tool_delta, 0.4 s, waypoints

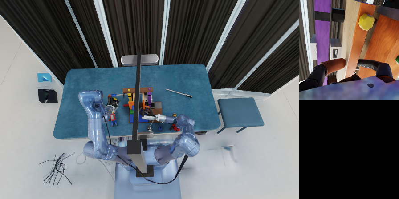R -53 1129 550, -30 -15 94, -95 17 -27, 18, tips 4 104 104, -8 122 133, -13 79 74, -29 85 66, -47 88 59. L -307 1032 601, -23 -29 93, -6 96 28, 18, tips -4 105 105, 14 126 134, 23 76 91, 36 82 75, 55 87 71. Camera 1265, -1 88 48, 100 1 0

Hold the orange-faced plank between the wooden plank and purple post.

R500500502499501500482t500500501i500500500r500500500l500500500 L504500499500501500482t500500501i500500500r500500500
